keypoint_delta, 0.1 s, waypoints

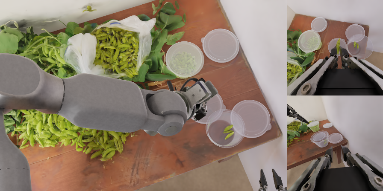R 343 1168 136, -2 49 87, 100 0 2, 30. L 171 1147 341, 42 83 36, 56 8 -83, 11. Camera 1284, 0 96 29, 100 0 0

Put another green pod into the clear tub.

R500500499504500501495500501 L535507474502497504508497498
